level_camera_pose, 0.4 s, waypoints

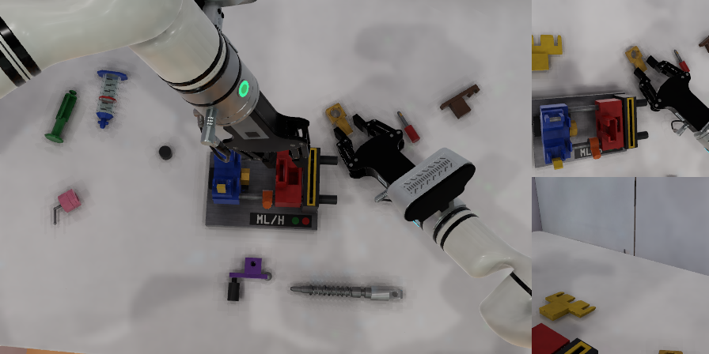R 120 903 300, -52 44 74, 82 0 57, 26. L 18 684 199, 36 93 -12, 93 -37 -7, 26. Camera 917, 0 97 25, 100 0 0
R530726325448544574582500557026 L505671300536593488593463493026

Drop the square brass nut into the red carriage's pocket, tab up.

R529726326448544573582500558002
